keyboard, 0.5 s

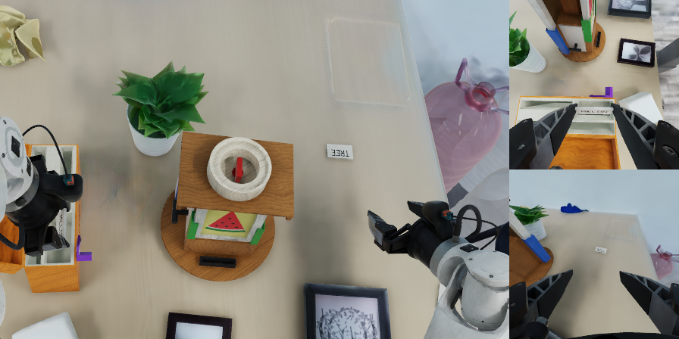R 448 1030 486, -31 59 75, 93 3 35, 80. L -113 982 399, 35 94 4, 11 0 -99, 55. Camera 1170, 17 87 47, 98 -19 0

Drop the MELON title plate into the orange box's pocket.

L> f14 x41
